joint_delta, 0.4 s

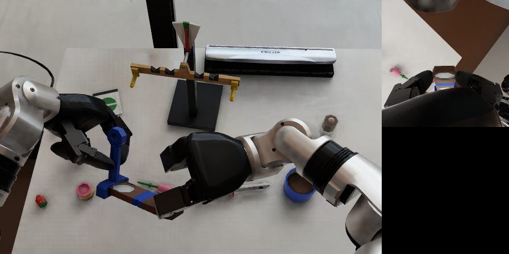R joints -55 -38 56 16 -66 -59 -61, 203 23 145, -20 67 -71, -56 52 65, 34, tips -14 57 126, -14 98 124, -48 37 56. L joints -53 47 -34 15 -5 33 -70, 267 102 141, -76 -61 -22, 59 -51 -63, 14, tips 20 75 120, 24 96 125, 51 43 48. Camera -3 -26 708, 50 2 -87, -2 -100 -4

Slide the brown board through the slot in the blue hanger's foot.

R491519505522489503494485i500500500 L500500500500500500500486t500500500i500500500
